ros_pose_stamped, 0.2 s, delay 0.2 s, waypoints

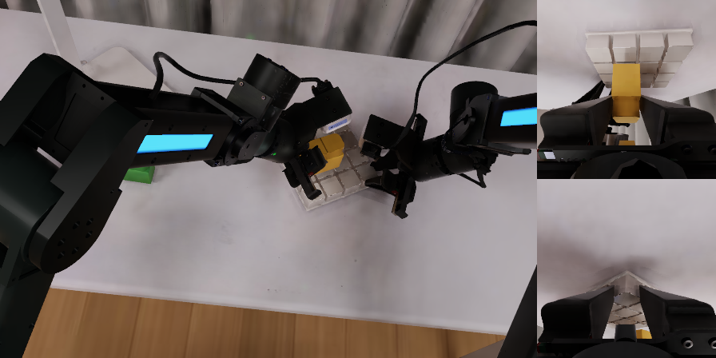R 410 -217 19, 19 53 -83, -95 32 -1, 26. L 408 -117 81, 26 -65 -71, 92 38 -1, 29. Camera 13 9 739, 47 -7 -88, 1 -100 9
right_pose: {position: {x: 0.4103, y: -0.2174, z: 0.0192}, orientation: {x: -0.557, y: 0.777, z: 0.166, w: 0.241}}
right_gripper: {position: 0.0257}
left_pose: {position: {x: 0.4081, y: -0.1174, z: 0.0806}, orientation: {x: 0.514, y: 0.770, z: -0.213, w: 0.312}}
left_gripper: {position: 0.0288}

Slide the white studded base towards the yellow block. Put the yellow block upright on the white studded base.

right_pose: {position: {x: 0.4082, y: -0.2035, z: 0.0192}, orientation: {x: -0.584, y: 0.753, z: 0.188, w: 0.238}}
right_gripper: {position: 0.0000}
left_pose: {position: {x: 0.4161, y: -0.1173, z: 0.0746}, orientation: {x: 0.485, y: 0.789, z: -0.200, w: 0.320}}
left_gripper: {position: 0.0000}
